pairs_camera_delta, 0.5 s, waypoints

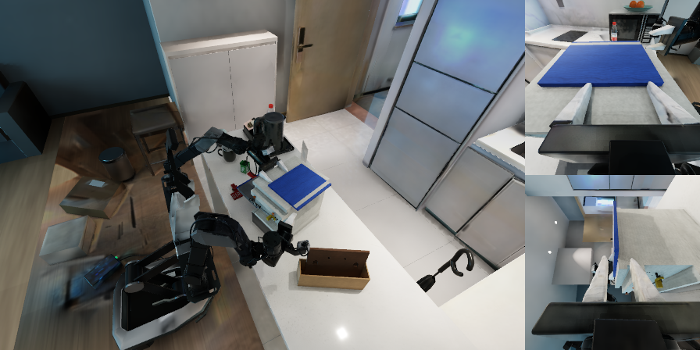R 115 169 942, 49 -61 62, 0 71 70, 36. L 71 3 1104, 64 66 -40, -76 46 -46, 96. Camera 1055, 0 -71 -70

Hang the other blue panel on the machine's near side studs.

R: position x=+17 y=-23 z=+21 rotation rx=+0.0 ry=-0.2 rz=+0.1 grip=-1 | L: grip=-1
